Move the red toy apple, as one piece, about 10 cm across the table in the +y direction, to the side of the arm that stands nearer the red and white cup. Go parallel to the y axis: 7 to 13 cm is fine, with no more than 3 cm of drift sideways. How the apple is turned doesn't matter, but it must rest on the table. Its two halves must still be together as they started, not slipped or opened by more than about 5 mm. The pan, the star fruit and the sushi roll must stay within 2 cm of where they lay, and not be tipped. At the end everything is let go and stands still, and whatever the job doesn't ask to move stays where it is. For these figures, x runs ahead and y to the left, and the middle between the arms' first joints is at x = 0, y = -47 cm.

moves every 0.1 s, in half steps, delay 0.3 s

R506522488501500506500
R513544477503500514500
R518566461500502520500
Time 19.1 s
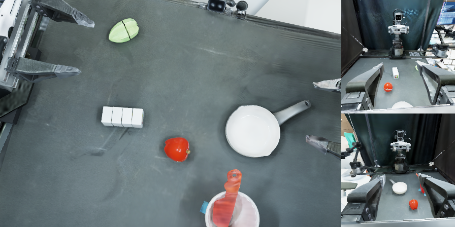C576 R470609300597496478478509403067 L543612277402500520520494598067

R521576458495502526500
R522574462495500526500
R523574466497498525500
R523574464501500524500
R523568464501500522500
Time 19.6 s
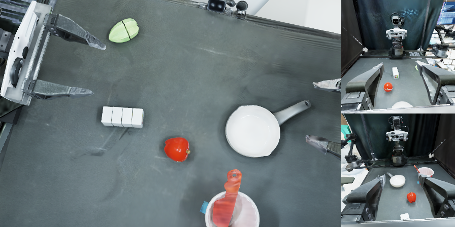C576 R475621294597509477477510403067 L543612277402500520520494598067

R525564464503500522500
R527562463503500524500
R525560464503502522500
R527558465503502524500
R529560465503502524500
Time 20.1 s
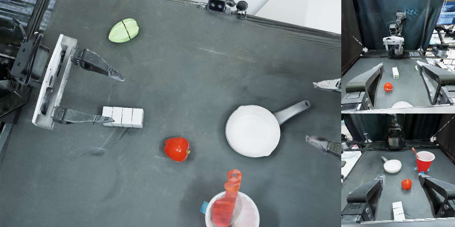C576 R479637288594526479476507403067 L543612277402500520520494598067

R527554467503502522500
R528556469503502524500
R528554471502500526500
R525546476501500522500
R525536482499500515500
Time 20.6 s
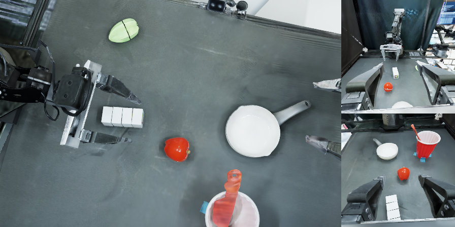C576 R485655281586547480474507404067 L543612277402500520520494598067

R522526489499500506500
R521520491
R519512492498500500500
R519506494
R517504494
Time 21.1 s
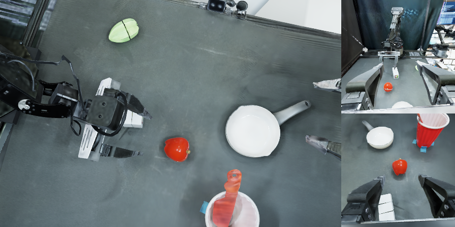C576 R489665277579559480472505404067 L543612277402500520520494598067

R515502495498498498500
R515500495
R515500495
R513496495
R512490497
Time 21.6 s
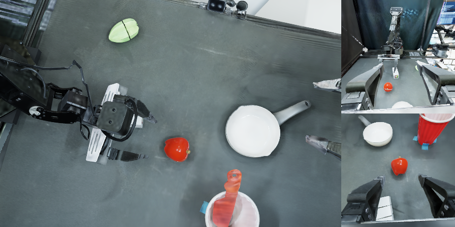C576 R491670277577560481472505404067 L543612277402500520520494598067

R510486498
R510486498
R508486498
R508484498
R506488499
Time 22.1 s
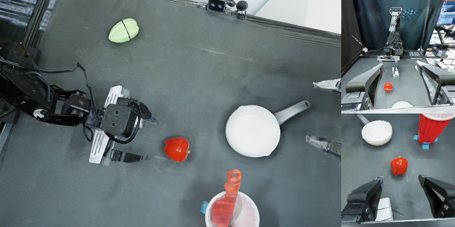C576 R492671276577560481472505404067 L543612277402500520520494598067

R504490499
R502492500
R502492500
R502496500
hold
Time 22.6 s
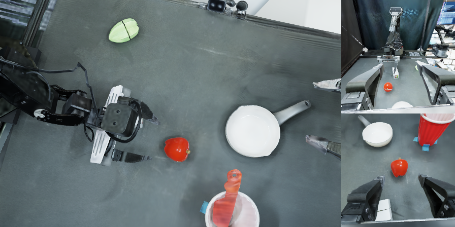C576 R492670276578559481473505404067 L543612277402500520520494598067

hold
hold
R508512498500500502500
R518526496
R527548494
R537558492
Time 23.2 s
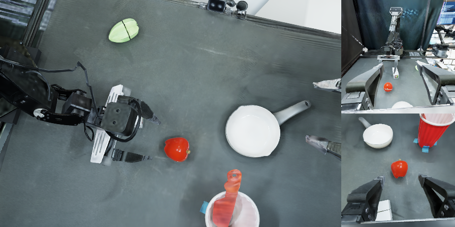C576 R493669276579558480473504404067 L543612277402500520520494598067

R537558492
R534550495
R528544496
R516530496
R511524495
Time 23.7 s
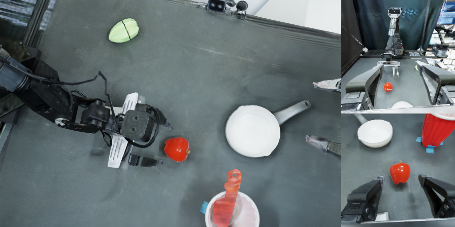C576 R501679274578559480473504404067 L543612277402500520520494598067

R511522495
R512524497
R510522500
R508520498
R508520500
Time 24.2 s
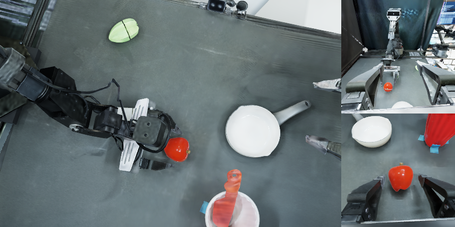C576 R505684273578559480473504404067 L543612277402500520520494598067

R508518498
R506514499
R502510500
R498508500
R498506500
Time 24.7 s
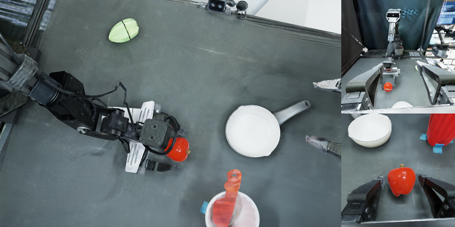C576 R507686273578559480473504404067 L543612277402500520520494598067

R496506501
R496506501
R496506501
R498504500
R496504501
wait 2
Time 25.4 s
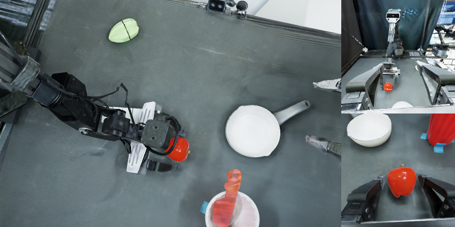C576 R507687273578559481473504404067 L543612277402500520520494598067

R498500500502500502477
R498500500502500502477
R498502498500502502486
R500498498500502500493
R500498498500500500493
R500498500500500500493
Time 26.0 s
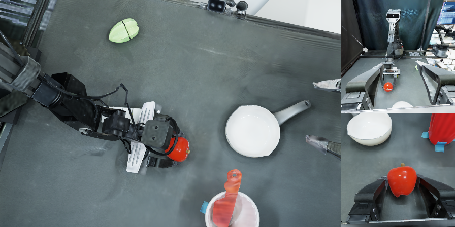C576 R507688273578560481473505404051 L543612277402500520520494598067

R500492500
R500484500
R502466500
R502452500
R504462499
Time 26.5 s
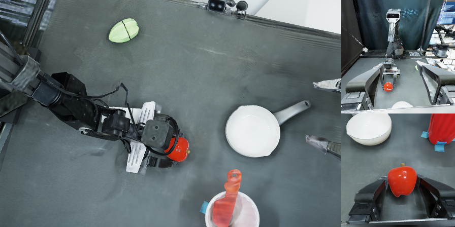C576 R507688273577560481473505404051 L543612277402500520520494598067

R504478499
R504488499
R504488499
R503490497
R504490499
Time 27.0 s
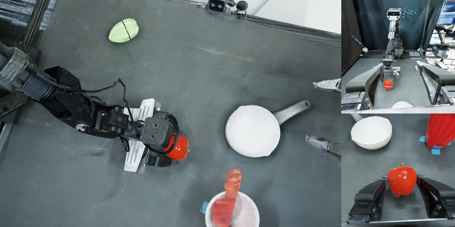C576 R506683273577561481472505404051 L543612277402500520520494598067

R504492499
R504494499
hold
hold
hold
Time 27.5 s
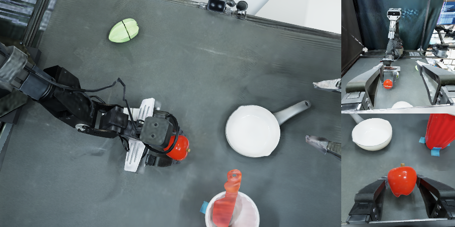C576 R507682273577560481472505404051 L543612277402500520520494598067

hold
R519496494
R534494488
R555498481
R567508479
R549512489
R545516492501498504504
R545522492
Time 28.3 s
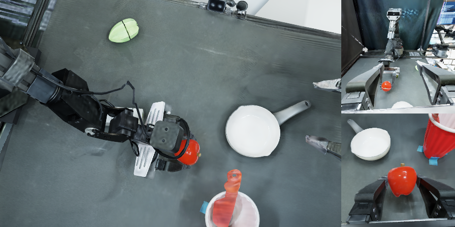C576 R515679269578559480472505404050 L543612277402500520520494598067

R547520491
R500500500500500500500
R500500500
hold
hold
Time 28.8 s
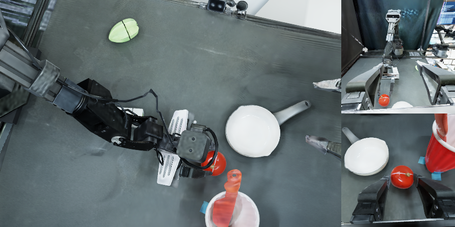C576 R523679267578559480472505404045 L543612277402500520520494598067

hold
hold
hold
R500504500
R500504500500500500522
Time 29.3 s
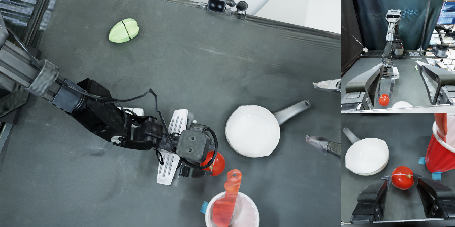C576 R523679267578559480472505404045 L543613277402500520520494598067

R498504500500500500522
R498506502500500500514
hold
hold
hold
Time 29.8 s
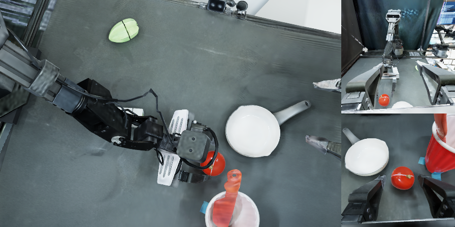C576 R523679267579559480472505404066 L543613277402500520520494598067

hold
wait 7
R505510497
R509518494498498502500
R509514494
R513508493
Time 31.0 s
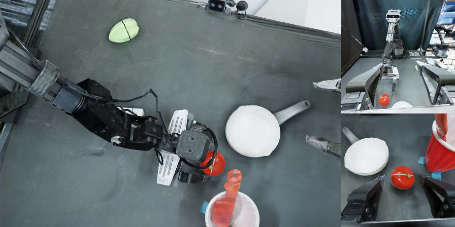C576 R523680267578559480472505404066 L543613277402500520520494598067

R514506491
R514508491
R515506493
R515506493
R515506493
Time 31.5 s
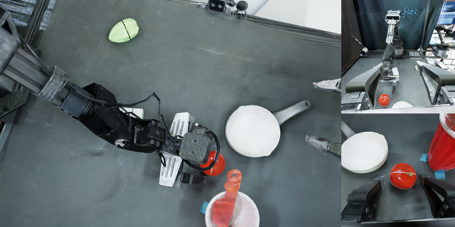C576 R524685266577560481473505404066 L543613277402500520520494598067

R513502493
R511496495
R509492496
R509492496
R509490496
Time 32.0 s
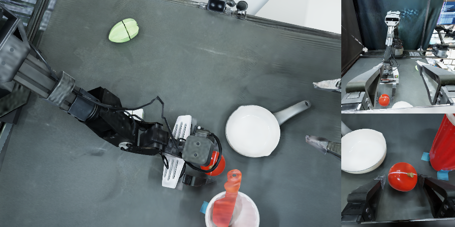C576 R525687266577560481472505404066 L543613277402500520520494598067

R509490496
R505494497
R504496499
hold
hold
hold
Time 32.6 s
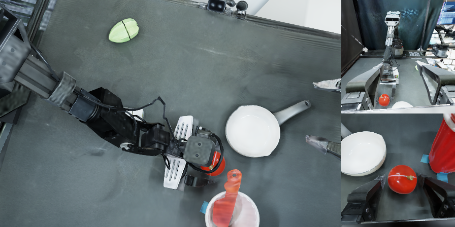C576 R526686265578559480472505404066 L543613277402500520520494598067

hold
R500500500500500500475
R500500500500500500475
R500500500500500500484
R500500500500500502490
R500500500500500502490
R500498498500500500490
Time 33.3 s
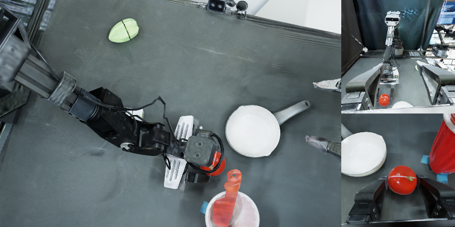C576 R526686265578559480473504404051 L543613277402500520520494598067

hold
hold
R500494498
R500486500
R500476498
R500464498
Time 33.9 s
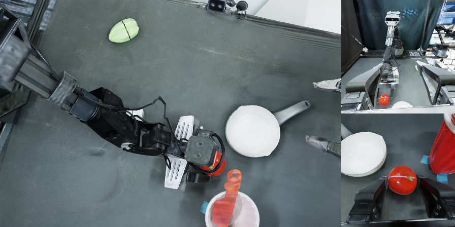C576 R526686265578560481473504404051 L543613277402500520520494598067

R500466498
R502476498
R502484498
R502484498
R501486496
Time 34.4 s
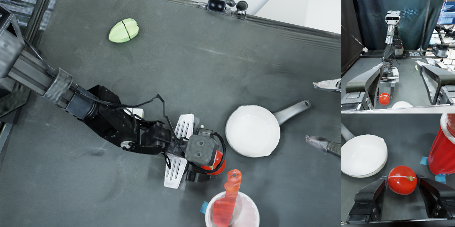C576 R526684266577560481473505404051 L543613277402500520520494598067

R499486496
R500488498
R500494498
hold
hold
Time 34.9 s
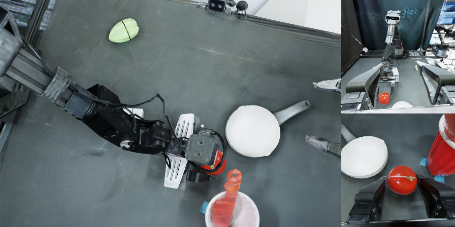C576 R526682266578560481473504404051 L543613277402500520520494598067

hold
R504502499
R510504500
R514510499
R516514500
R516522500
R511528504
R510528506
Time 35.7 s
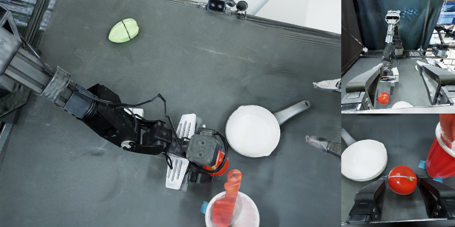C576 R528681265578559480472504404051 L543613277402500520520494598067

R508530506
R508526506
R508520506
R506516507
R505512505
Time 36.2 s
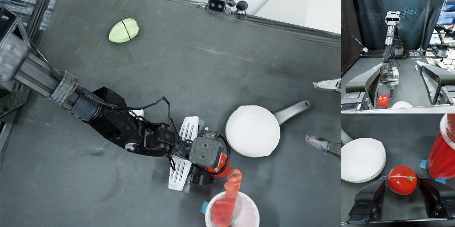C576 R529685264578559480472504404051 L543613277402500520520494598067

R505512505
R505512505
R503510505
R503506503
R502504502
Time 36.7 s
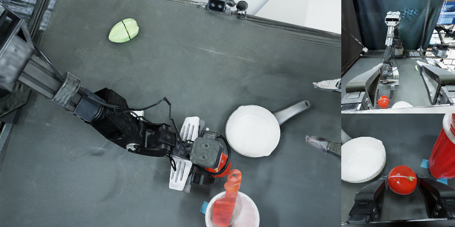C576 R529686265578559480472505404051 L543613277402500520520494598067

hold
hold
hold
R500500502500500500514
R498500500500500500514
R498500500500500500511
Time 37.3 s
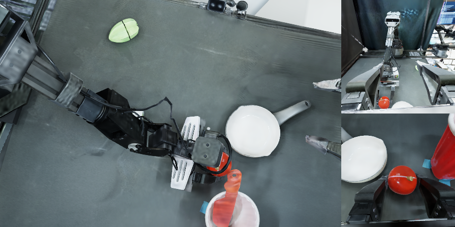C576 R530686265578559481473504404051 L543613277402500520520494598067

hold
hold
hold
hold
R484486504
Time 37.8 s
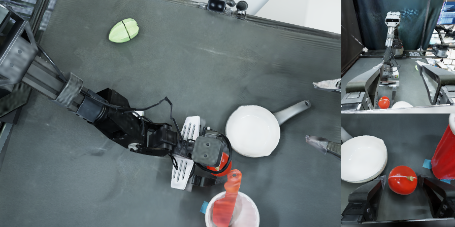C576 R530686265578559481473504404064 L543613277402500520520494598067

R471472507
R453444509
R440426507
R430420508
R425422504
R451448501
R474476495
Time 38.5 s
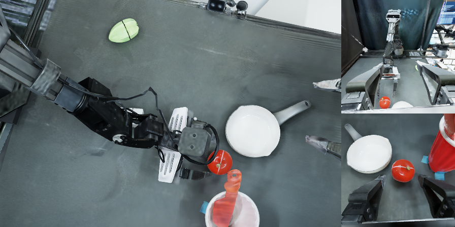C576 R520677269578560482474505404064 L543613277402500520520494598067

R488494492
R492498492
R494496491
R494496491
R494496493
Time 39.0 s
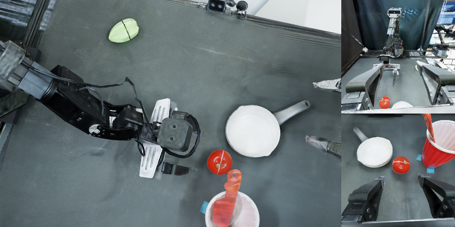C576 R515671270578559482475504403064 L543613277402500520520494598067

R497498495
hold
hold
hold
hold
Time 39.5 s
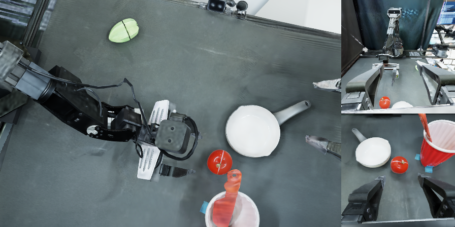C576 R514671269578560481473504404064 L543613277402500520520494598067

hold
hold
hold
hold
hold
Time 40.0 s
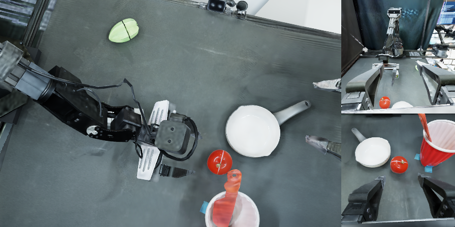C576 R514671269578560481473504404064 L543613277402500520520494598067

hold
hold
hold
hold
hold
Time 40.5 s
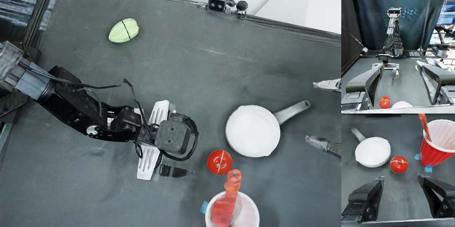C576 R514671269578560481473504404064 L543613277402500520520494598067

done
